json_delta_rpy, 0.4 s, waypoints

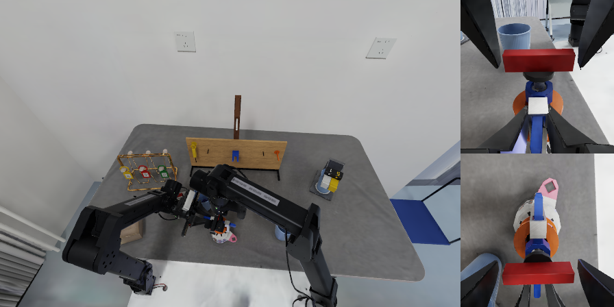R 197 55 170, 1 1 -100, -98 18 0, 69. L 204 90 131, -13 -95 -29, -99 13 -1, 16. Camera -101 2 845, 67 4 -75, 7 -100 1

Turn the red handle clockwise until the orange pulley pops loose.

{"right": {"position": {"x": -1.0, "y": -12.9, "z": 20.7}, "rotation": {"roll": 13.2, "pitch": -14.3, "yaw": 30.9}}, "left": {"grip": 0.00}}
